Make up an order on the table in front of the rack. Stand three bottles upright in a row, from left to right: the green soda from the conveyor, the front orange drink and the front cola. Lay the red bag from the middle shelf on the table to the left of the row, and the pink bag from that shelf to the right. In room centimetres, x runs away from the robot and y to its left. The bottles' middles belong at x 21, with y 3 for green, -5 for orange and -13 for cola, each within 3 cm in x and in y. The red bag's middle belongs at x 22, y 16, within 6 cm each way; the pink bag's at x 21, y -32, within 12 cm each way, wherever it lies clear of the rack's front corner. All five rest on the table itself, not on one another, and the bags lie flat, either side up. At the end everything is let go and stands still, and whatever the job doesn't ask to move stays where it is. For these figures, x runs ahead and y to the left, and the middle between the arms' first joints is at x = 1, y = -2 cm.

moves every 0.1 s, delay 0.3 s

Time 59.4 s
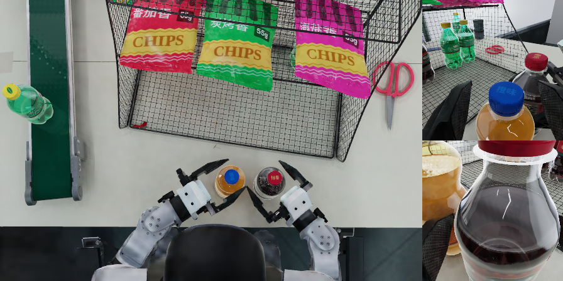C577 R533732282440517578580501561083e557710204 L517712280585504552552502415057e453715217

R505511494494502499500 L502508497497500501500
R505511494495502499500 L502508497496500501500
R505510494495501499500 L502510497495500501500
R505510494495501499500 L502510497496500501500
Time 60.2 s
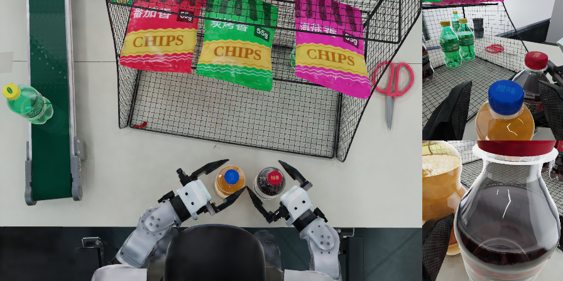C577 R533733282440518578579502561083e557710204 L518713280585504552552501415057e453715217

R505510494495501499500 L502508497497500501500
R505510494495501499500 L502508497496500501500
R505511494495502500500 L502508497496500501500
R505511494495502500500 L502509497496500501500
R506511494495502499500 L502508497496500501500
R505510494495502499500 L502508497496500501500
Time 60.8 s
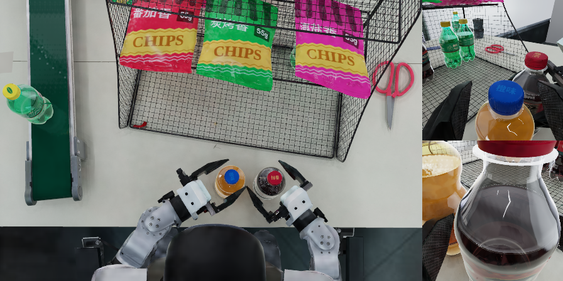C577 R533732282440518578579502561083e557710204 L518713280585504552552501415057e453715217

R505510494495502499500 L502508497496500501500
R511508488495502499500 L494508492496500501500
R516506481495501499500 L487507487496500501500
R525502472496502500500 L476503481498500501526
R529499468497502500500 L471499479499500500526
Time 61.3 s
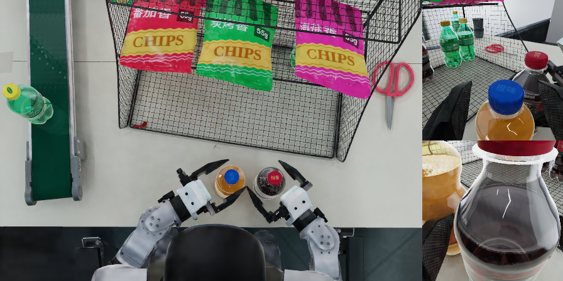C577 R533733281440518578580502561083e557710203 L517713280585505552552501415057e452714216

R524500474497502500500 L478498484499500499515
R524498480500503496460 L475498495499496498500
R526495482502503494460 L469501502499492498500
R527493487504504491462 L460504507499487499500
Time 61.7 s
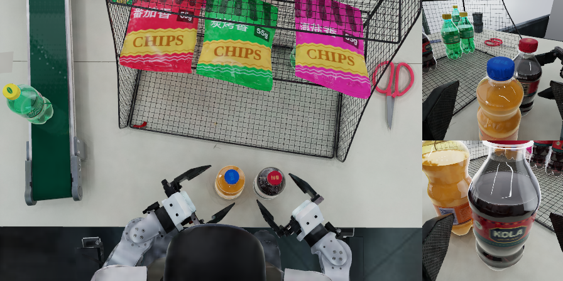C577 R538731274440518578580502561083e559706198 L509714274585507552552501415082e448709209

R525492493505505489482 L457506511498484499500
R521493497505506489493 L460506512498485500500
R519493499506505487500 L459506513498484500500
R518494501506506486500 L458506514497483500500
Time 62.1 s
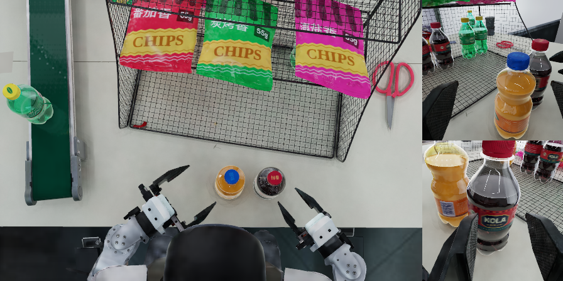C577 R545726270443515581581491559034e559702194 L497712276579504562562501421083e446705204

R517495501505506487500 L460506512497484500500
R516495502505506487500 L460506512496483500500
R517494504505507486500 L457506512496481500500
R516496503504506487500 L462506510495483501500
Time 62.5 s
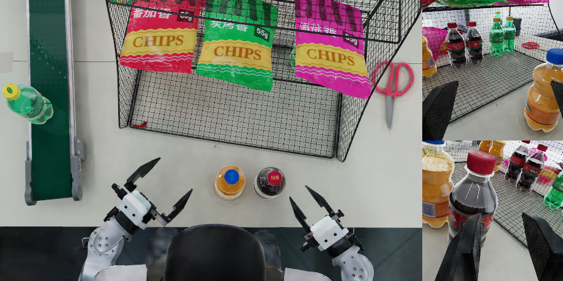C577 R549721271448513584581476554033e559701194 L486712280569503573573501431083e446703202

R515496505505507487500 L460507509494483501500
R516495507505507486500 L458506509494482501500
R514497506504507487500 L464505507495484501500
R514497507503507486500 L462505507494483501500
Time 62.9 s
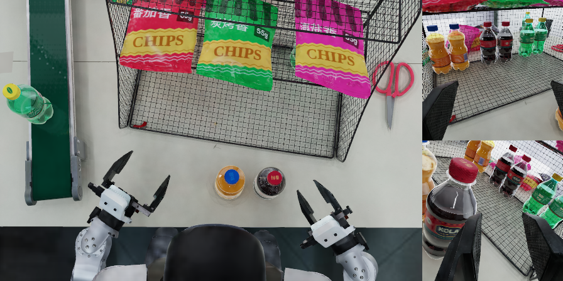C577 R552717274453511588578459547033e559702194 L474712285554503584584501446083e446702201

R515497510504509485500 L459504507494482501500
R514498508503508487500 L464505505494485501500
R514498509503508487500 L463504504494484501500
R514497511503509485500 L459503505493482501500
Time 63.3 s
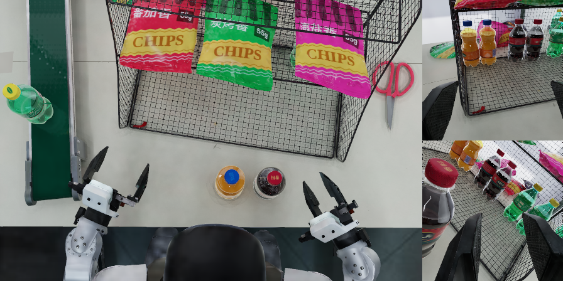C577 R554712277459508591573444538033e558703195 L462711289537506593593500463083e446702201

R514500510502508487500 L465503503494485501500
R514500511502509486500 L463503503493484501500
R514499513502510485500 L459501503493482501500
R513500510501509487500 L465502502494485501500
